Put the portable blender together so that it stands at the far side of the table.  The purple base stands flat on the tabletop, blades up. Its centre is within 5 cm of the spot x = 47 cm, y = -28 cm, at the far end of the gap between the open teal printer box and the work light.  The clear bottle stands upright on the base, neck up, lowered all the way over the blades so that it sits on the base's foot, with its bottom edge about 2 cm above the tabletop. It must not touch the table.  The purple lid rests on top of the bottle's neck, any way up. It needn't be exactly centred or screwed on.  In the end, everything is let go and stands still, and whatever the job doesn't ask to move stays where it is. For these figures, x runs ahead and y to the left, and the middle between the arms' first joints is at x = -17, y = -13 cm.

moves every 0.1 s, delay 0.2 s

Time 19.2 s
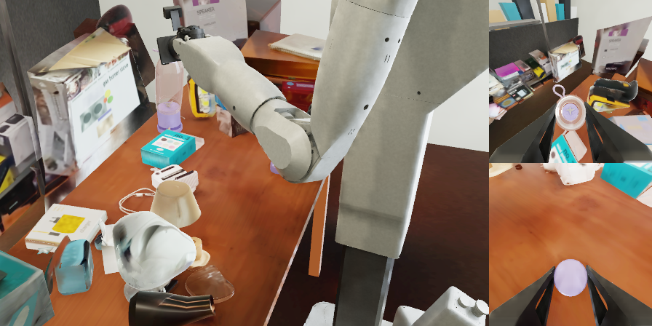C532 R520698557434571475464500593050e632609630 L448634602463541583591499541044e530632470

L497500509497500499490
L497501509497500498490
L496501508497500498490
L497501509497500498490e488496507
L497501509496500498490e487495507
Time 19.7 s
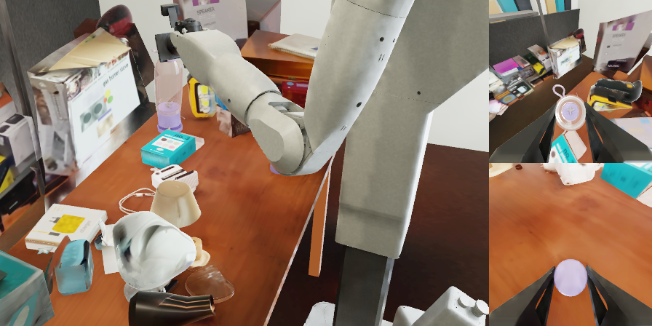C532 R520698557434571475464500593050e632609630 L446635605464547581591500541044e527631474

L497502508496501498490
L496502507497501498490
L497503506497500499490
L499502504
L500502502
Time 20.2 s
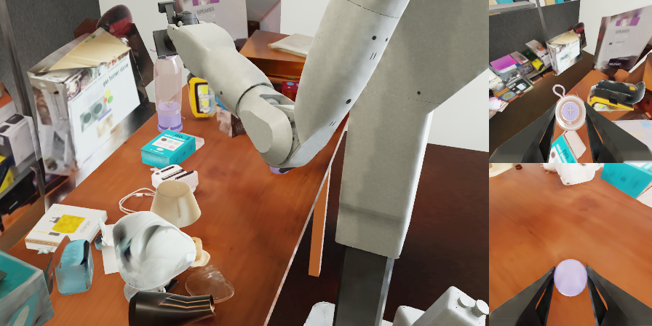C532 R520698557434571475464500593050e632609630 L445635609465552578591499541044e522630477

L500502501
L500502501
L500502501
L500502501
L501502500
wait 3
L498506507496501498490
L495511513492502495490
L494518517490501494490
L493521516490500495490
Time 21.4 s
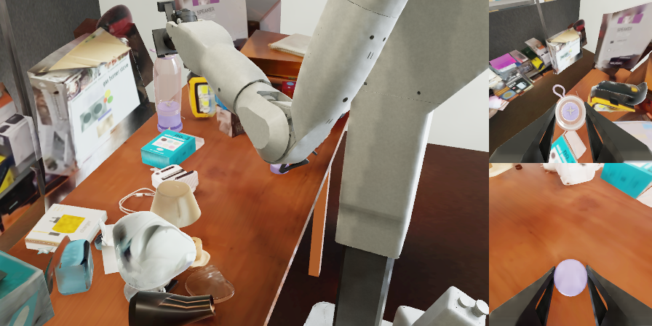C532 R520698557434571475464500593050e632609630 L444636611466555576591500541044e521629480

L496521512493500497490
L497516510496500498490
L497509505
L498504503e492497498
L499502501e492497495
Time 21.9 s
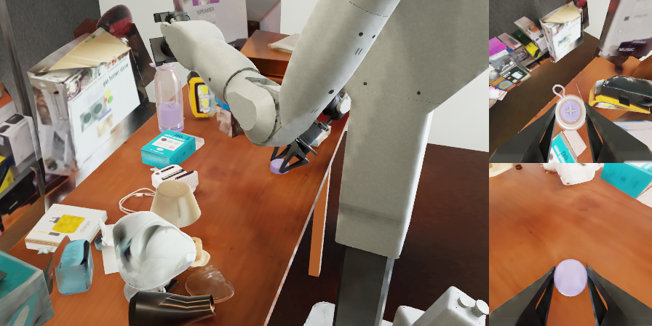C532 R520698557434571475464500593050e632609630 L442648617471567568591499541044e516625489

L499500501
R498486502 L497500498500500500540
R495472504501501500490 L498500498500500500540
R487450509500503501490 L498500498500500500540
R479436514500505502490 L498498498500500500521
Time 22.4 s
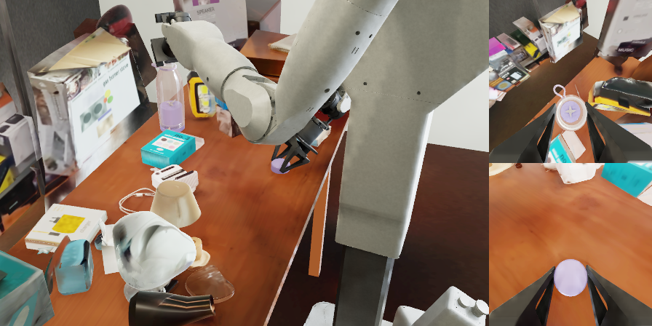C532 R521697557435572475464500593050e632608631 L443648618471567568592499540058e514624489

R473433518500505502490 L500489493500500500506
R469437520500506502490e498493508 L503479488e494500485
R461441525500507502490e493501502 L509467474e496503472
R459446525500508502490 L508460460501499502500
R458454524499508501490 L510470446502499502500
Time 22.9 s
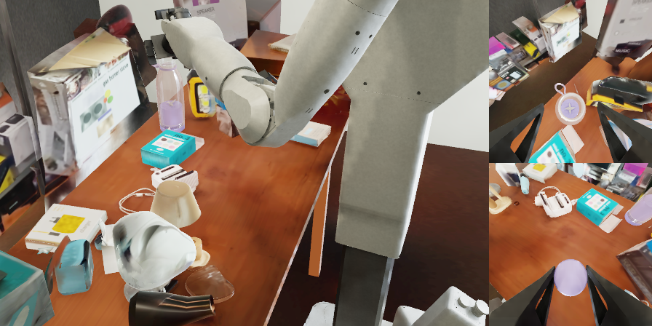C532 R508668568432572483474499597050e631603637 L444643615472567569592498540089e513624484

R453456523499508501490 L506481432502498502500e494499425
R445455532500509503490 L506488420502497503500e506501419
R444459534500509503490 L512493417502498502500e515499415
R445471538500508502490 L511493416502498502500e518494413
R444477540500508502490 L511492415503498503500e519487411
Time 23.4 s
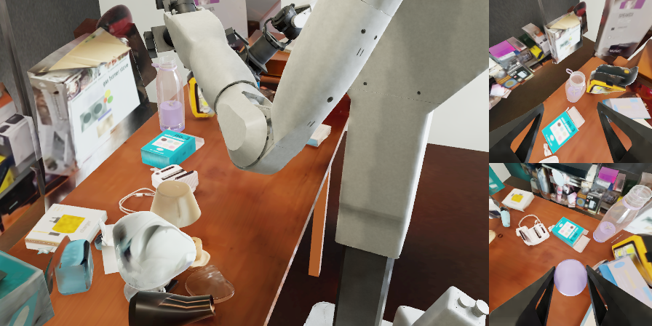C532 R487647583431572494490499599050e621607637 L448631592469564571591498541089e510624459

R444483544499507501490e457496509 L511492415503497503500e521481410
R444486544499506501490e456491512 L512492414503497502500e523474408
R448488543500506502490e459489512 L513493421502498502500e521469414
R451488544501506502490 L512493427502498502500e519465420
R464488531501504502490 L511495442e514467435
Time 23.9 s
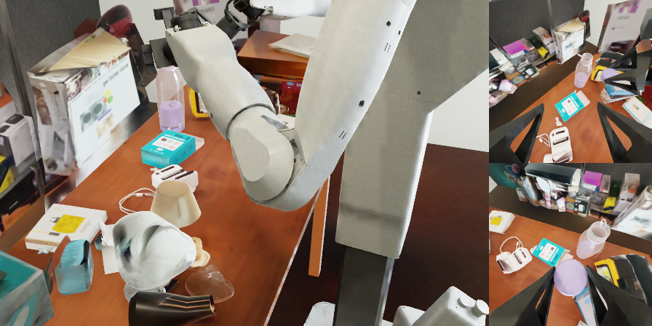C532 R463641602431572501501500600050e603608638 L451627562465559573590498544089e517619428

R476492516 L509497455e510470449
R488495503e489493506 L506500475e505482471
R496499500e495493506 L503502492
R498497499
R498495503 L501498501
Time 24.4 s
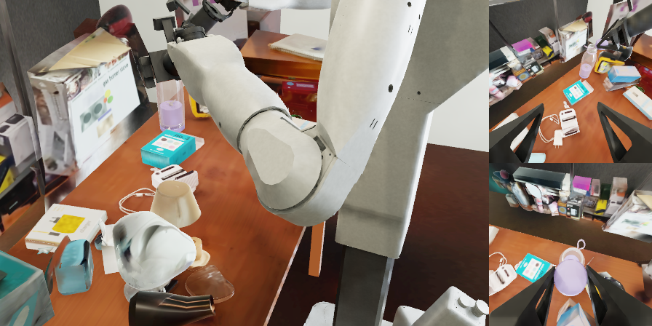C532 R450639614430572505506500600050e593605640 L453626541463557573589499546089e521608405

R498495502 L501498501
R499495500 L501498501
R499496501
R499497501
hold
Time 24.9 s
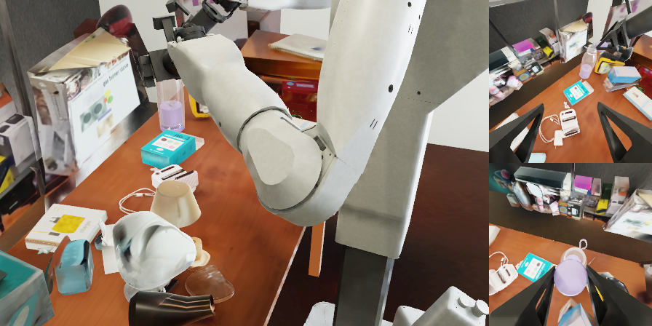C532 R450639614430571504506500600050e592604641 L453625542463557573589499546089e521608405

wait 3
R490502503
R479504507
R478507508
R483509502e484494503
R493512496e491492506
